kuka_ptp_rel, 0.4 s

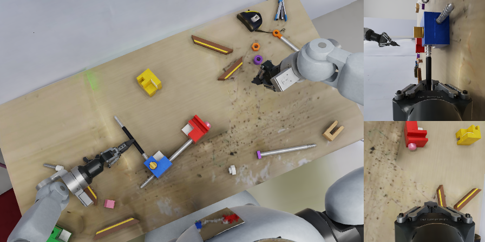R joints -43 13 -22 109 -6 -10 -47, 391 -318 139, 28 27 -92, 93 16 33, 0. L joints 36 -45 63 -54 64 -25 -61, 392 110 43, 23 -96 -17, -5 16 -99, 12. Camera 145 41 1239, 20 -9 -98, -42 -91 0

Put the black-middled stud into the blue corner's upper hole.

L: PTP_REL {A1 0.17, A2 -0.09, A3 -0.01, A4 0.22, A5 0.03, A6 0.30, A7 -0.41}
L: GRIP(0.0)
